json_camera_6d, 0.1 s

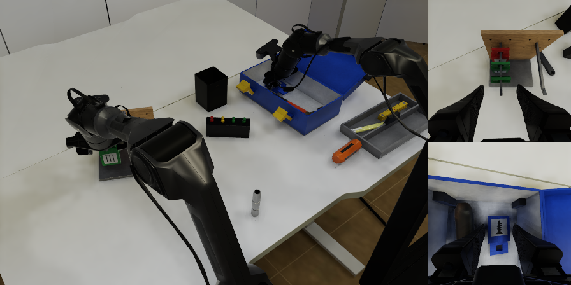R 200 -201 1341, -13 33 93, 76 -57 31, 53. L -260 10 988, -10 28 95, 98 -14 14, 62. Camera 803, 0 -73 -68
{"right": {"position": [0.200, -0.201, 1.341], "rotation": [-0.635, -0.752, 0.179, 0.762, -0.570, 0.309], "gripper": 0.053}, "left": {"position": [-0.260, 0.010, 0.988], "rotation": [-0.174, -0.949, 0.263, 0.980, -0.141, 0.142], "gripper": 0.062}}

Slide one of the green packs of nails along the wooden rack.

{"right": {"position": [0.202, -0.225, 1.317], "rotation": [-0.637, -0.749, 0.181, 0.760, -0.571, 0.311], "gripper": 0.051}, "left": {"position": [-0.261, 0.015, 1.010], "rotation": [-0.175, -0.949, 0.263, 0.980, -0.141, 0.143], "gripper": 0.063}}
